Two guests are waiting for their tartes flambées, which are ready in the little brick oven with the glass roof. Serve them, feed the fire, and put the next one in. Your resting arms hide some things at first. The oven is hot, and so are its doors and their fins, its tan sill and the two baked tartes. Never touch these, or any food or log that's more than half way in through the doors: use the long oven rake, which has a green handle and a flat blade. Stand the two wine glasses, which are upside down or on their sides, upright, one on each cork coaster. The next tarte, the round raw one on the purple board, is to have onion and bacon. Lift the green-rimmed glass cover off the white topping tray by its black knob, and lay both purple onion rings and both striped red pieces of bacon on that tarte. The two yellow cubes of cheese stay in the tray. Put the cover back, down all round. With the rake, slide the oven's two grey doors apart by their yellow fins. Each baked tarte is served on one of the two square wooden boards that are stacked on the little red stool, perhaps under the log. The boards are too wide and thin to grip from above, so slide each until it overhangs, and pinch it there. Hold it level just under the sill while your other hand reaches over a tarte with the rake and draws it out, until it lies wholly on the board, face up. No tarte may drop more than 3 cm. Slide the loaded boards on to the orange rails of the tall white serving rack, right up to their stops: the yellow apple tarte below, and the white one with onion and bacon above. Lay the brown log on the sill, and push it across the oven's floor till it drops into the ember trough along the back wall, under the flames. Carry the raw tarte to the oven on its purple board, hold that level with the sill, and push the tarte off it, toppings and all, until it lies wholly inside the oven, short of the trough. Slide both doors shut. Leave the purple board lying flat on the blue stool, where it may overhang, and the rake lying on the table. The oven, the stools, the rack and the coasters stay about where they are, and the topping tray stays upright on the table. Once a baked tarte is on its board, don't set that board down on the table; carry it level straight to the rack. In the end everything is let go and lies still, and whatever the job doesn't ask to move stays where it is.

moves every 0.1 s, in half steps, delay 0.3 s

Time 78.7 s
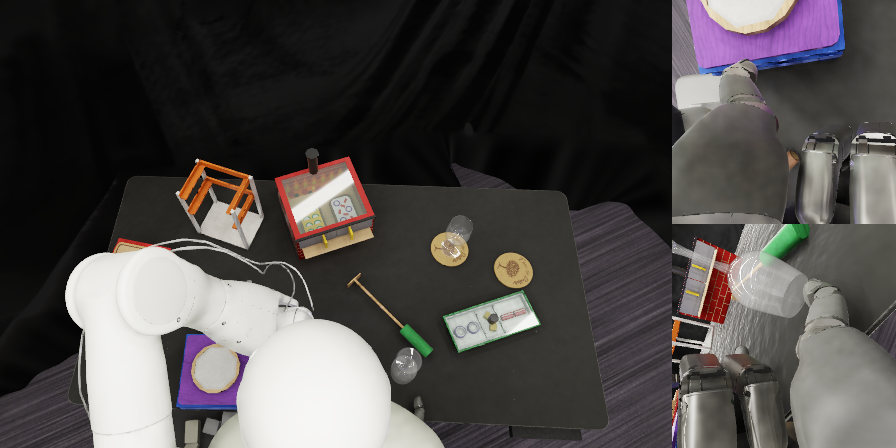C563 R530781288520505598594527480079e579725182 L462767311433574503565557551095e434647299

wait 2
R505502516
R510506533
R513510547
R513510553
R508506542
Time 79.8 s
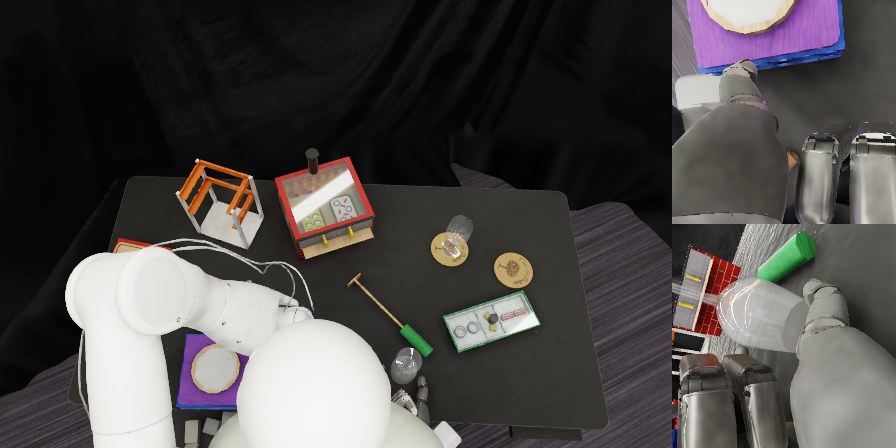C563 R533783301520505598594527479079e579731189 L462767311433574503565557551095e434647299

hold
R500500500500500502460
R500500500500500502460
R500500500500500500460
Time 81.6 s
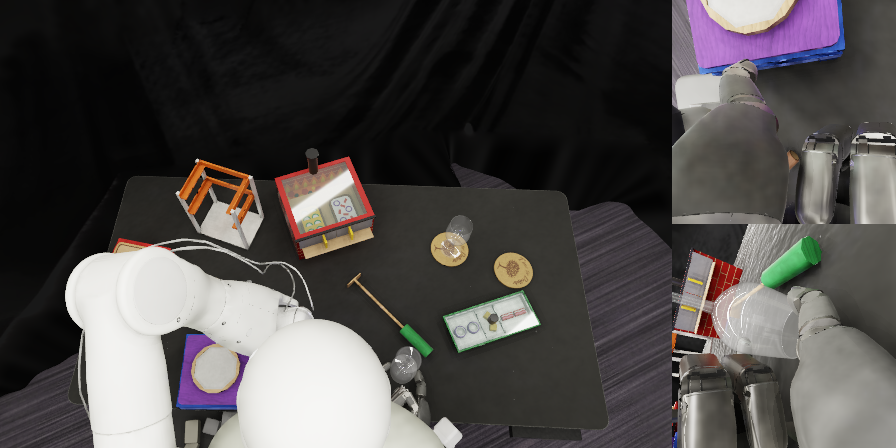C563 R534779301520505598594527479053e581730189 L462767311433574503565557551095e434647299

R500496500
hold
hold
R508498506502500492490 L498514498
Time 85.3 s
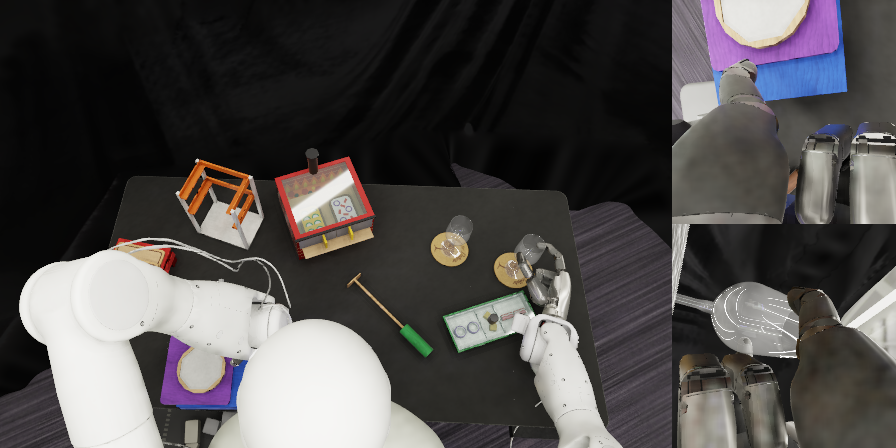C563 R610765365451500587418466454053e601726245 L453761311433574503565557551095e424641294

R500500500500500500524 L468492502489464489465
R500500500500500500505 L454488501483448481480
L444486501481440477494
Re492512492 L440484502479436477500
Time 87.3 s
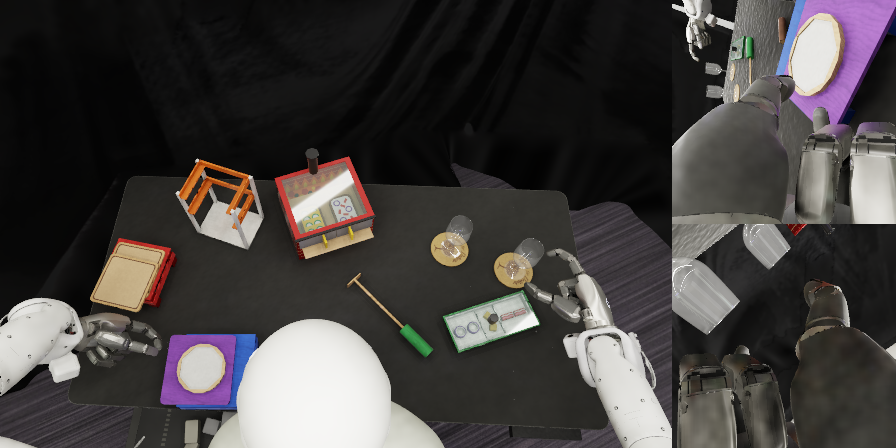C563 R606751346430542559437504422080e616702231 L400759306585535460482589541031e374662257

R467528476488460441500 L493544480473442478500
R469536478488460441500 L495542480475446479500
R471540478488460441500 L497530488483462485500
R469540480490460440500 L497522490490478493500
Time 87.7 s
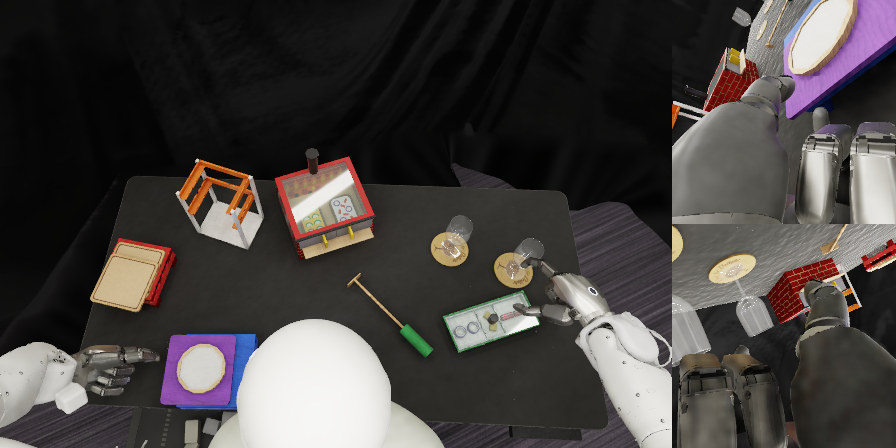C563 R597757339442575532472518406080e618696232 L397768302599513500487598513031e372669256

R471538482491462442500 L500510496494490496500
R475536483491466446500
R486524493496478462500
R492512500499488478500
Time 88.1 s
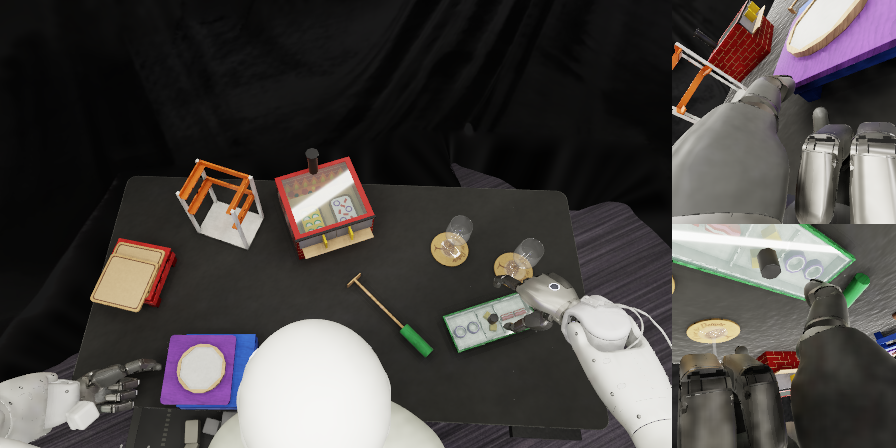C563 R590767333475596509510512401080e618696234 L397774299597505524495600499031e372673256

R498502504501494488500
R500496506
R502496508
R504496508
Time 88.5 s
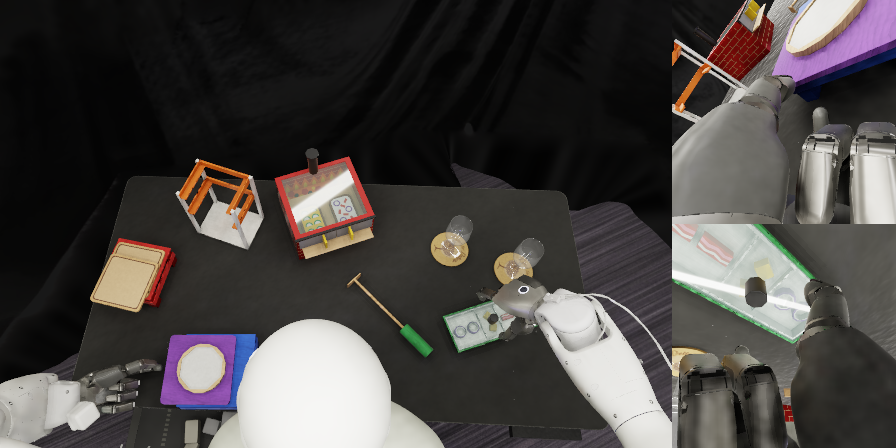C563 R586773330497600502527503404080e617698237 L397774299597505525496600499031e372673256

R504494508
R504494508
R502498506
hold
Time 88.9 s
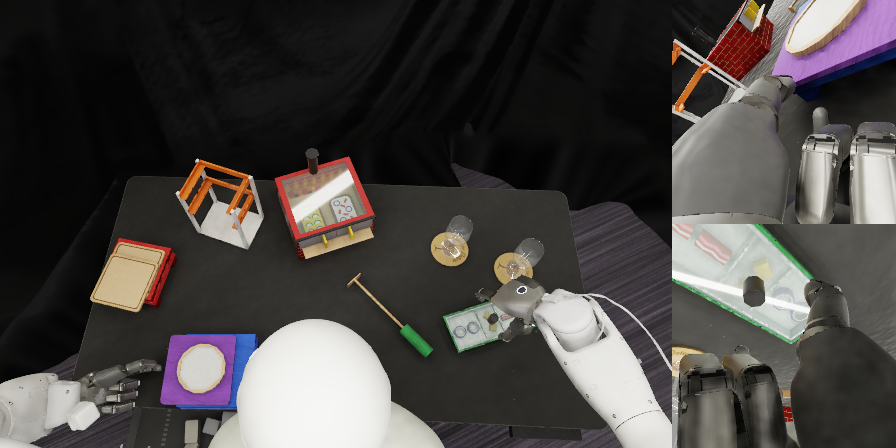C563 R586773330498600503528503404080e617698237 L397774299597505525496600498031e372673256

hold
hold
hold
hold
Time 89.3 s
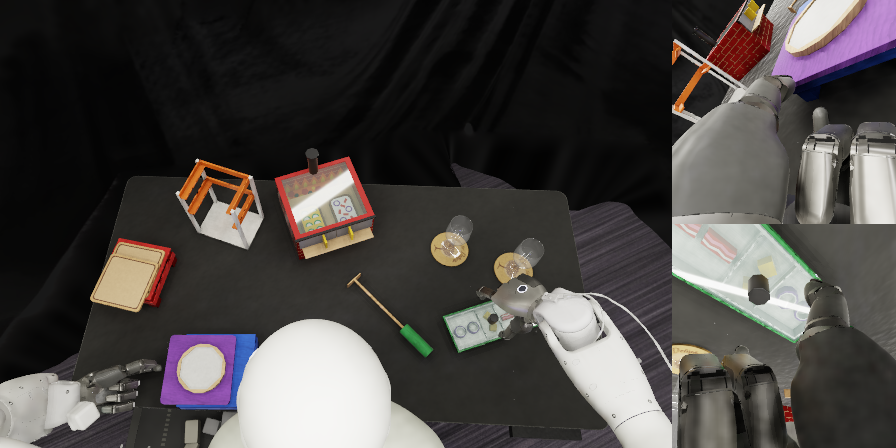C563 R586773330498600503528504404080e617698237 L397774299597505525496600498031e372673256

R500500500500500500461 L512500499
R500500500500500500461 L524502499500502502500
R500514500500500500485 L536502498
R500526500 L544500499
R498538500 L532500500
R498546500 L520500501
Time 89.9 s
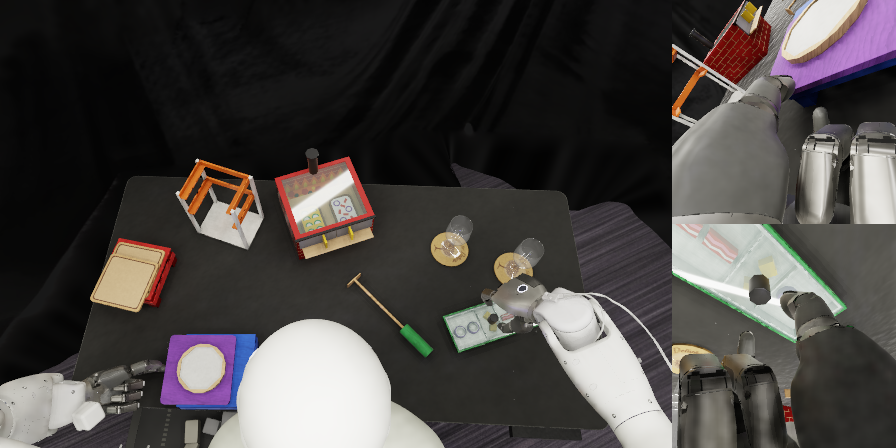C563 R587773330499600504528504404040e617699237 L401775299597505524495600498031e372672256

R496534500 L508500500
R498522500e499498512
R500510500e501492510
hold
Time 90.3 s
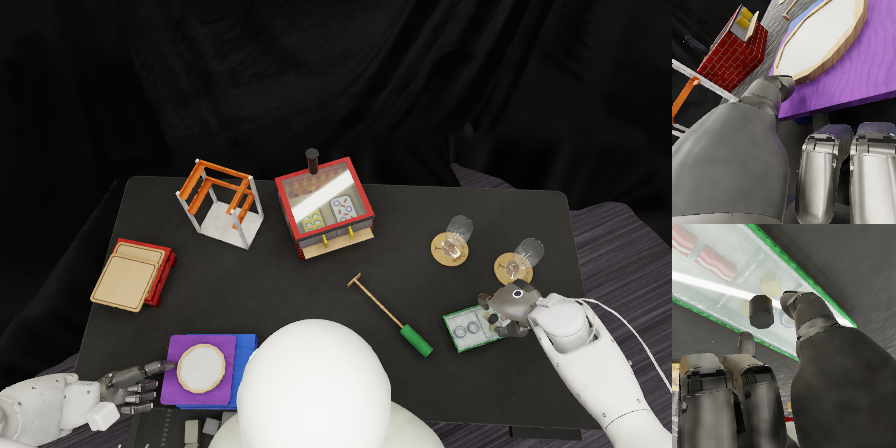C563 R587781330499600503528504404040e616702238 L407775299597506524495600498031e372672256

hold
hold
hold
R500500500500500500460 L500500500500500500468
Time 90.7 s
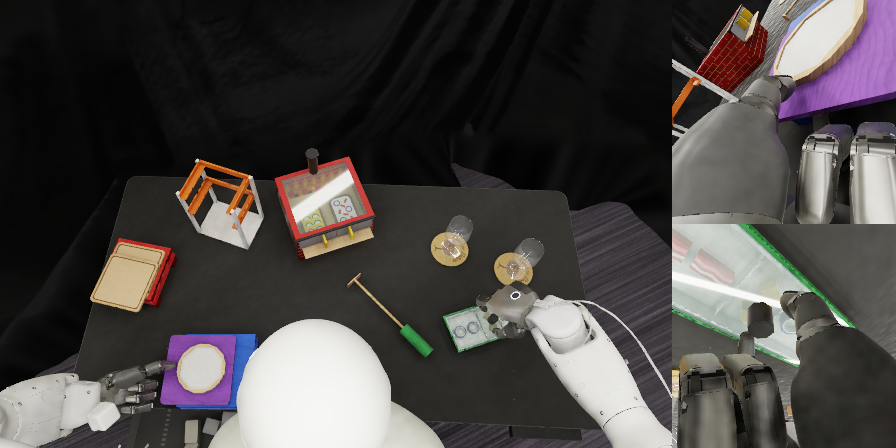C563 R586783330498600503528504404040e616702239 L407775299597505524495600498031e372672256

R500500500500500500460 L500500500500500500468
R500500500500500500486
R500500500500500500486
R500500500500500500486
hold
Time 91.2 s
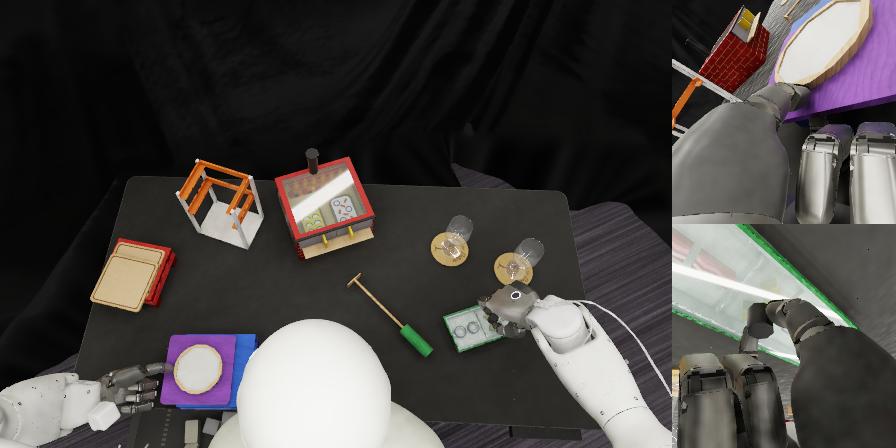C563 R586783331498600504528504404017e616702239 L407774299597505524495600499004e372671255

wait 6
R500486500 L498490500
R500470500 L494480500
R500464502 L494474502
R500464500 L496472502
R500480500 L498482502
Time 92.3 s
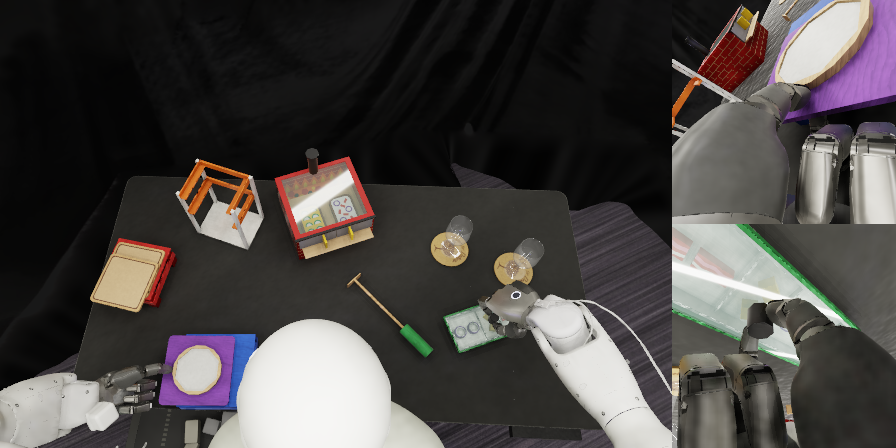C563 R586781330499600503528504404017e616701239 L406773299597506524494600498004e372670254

R500494502 L500494502
hold
hold
hold
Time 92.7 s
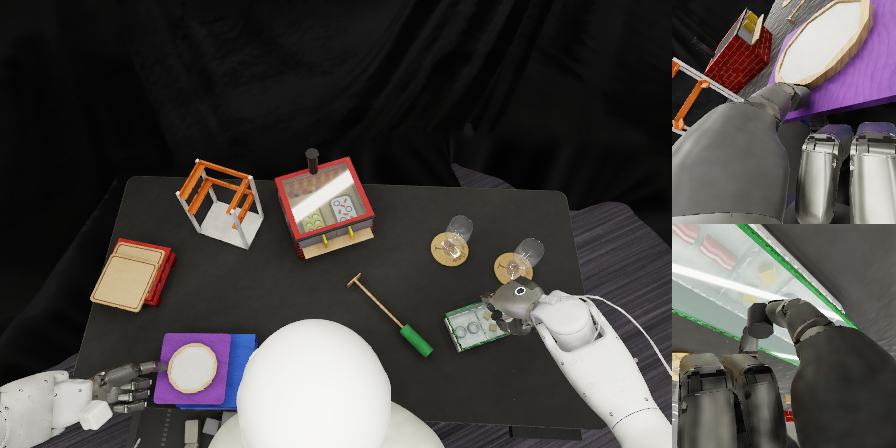C563 R586776330499600503528504404017e617698237 L405769299597506524494600498004e371667252

hold
R509500485502498502490 L508494504
R520500471506498502490 L514490507500502500499
R546498437 L527480514500506500499
R567498410 L541472518500510500499
R574500401 L562464526500512500499
R572498398500502500490 L576458532500512500499
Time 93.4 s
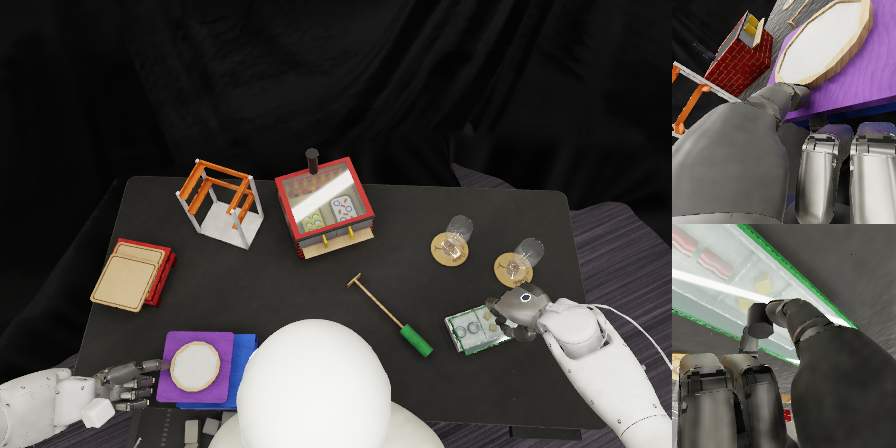C563 R590776325497600506529507404017e618693234 L408767300597506522495600498004e372666253

R554502427 L590466535500510500499
R533508456 L600474534500506500499
R515534479 L604488530
R504556496 L604500530
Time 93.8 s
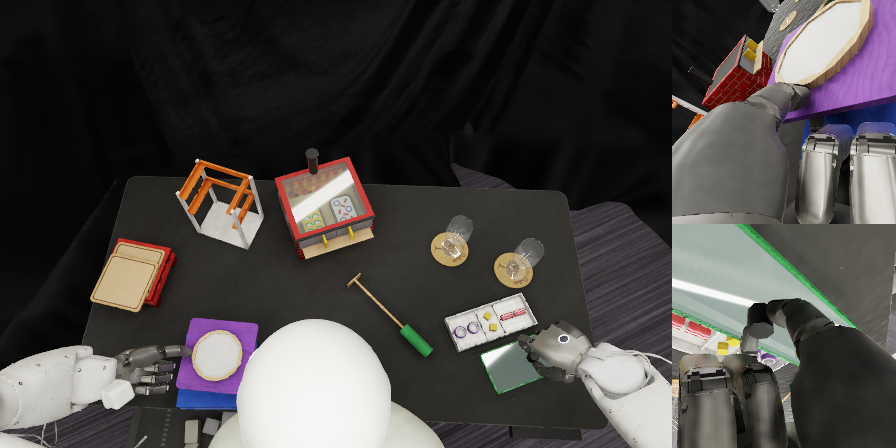C563 R604775305497600507528507404017e620676227 L422760306599505514495600499004e375660259

R496548500 L606508528500498500499
R498530500 L608512526
R500514500 L608516524500498500499
L608516526
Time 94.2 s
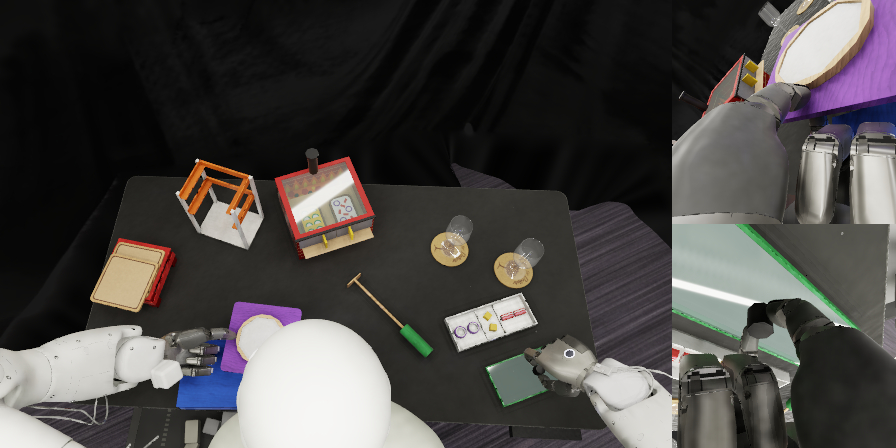C563 R607783301497600506528507404017e620677227 L445758313599505513495600499004e380660269

L608518526500498502499
L608522526
L608526526
L608528526500500500499
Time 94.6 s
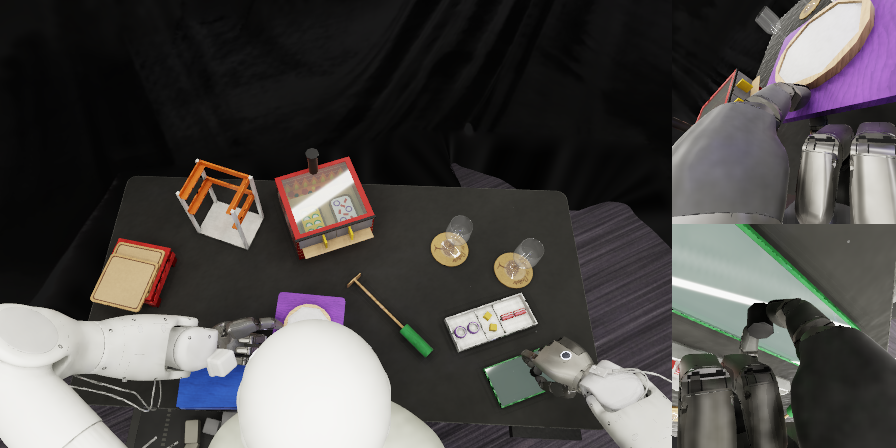C563 R607786301497600506528507404017e620680228 L469760320599505515495600499004e391665284

L602532524500498500499
L594532522500496500499e562556530
L575528518e549548519
L559524515
